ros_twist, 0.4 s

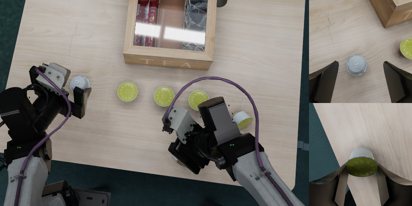R 163 -47 31, -3 59 -81, 90 -34 -27, 47. L 293 252 88, 87 -29 -40, -31 -95 2, 80. Camera 98 21 950, 20 3 -98, 14 -99 0

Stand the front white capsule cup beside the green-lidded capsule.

right_twist: {linear: {x: 0.066, y: 0.073, z: 0.048}, angular: {x: -0.40, y: 0.07, z: -0.49}}
right_gripper: {position: 0.010}
left_twist: {linear: {x: -0.001, y: 0.032, z: -0.029}, angular: {x: -0.12, y: -0.21, z: -0.15}}
left_gripper: {position: 0.080}
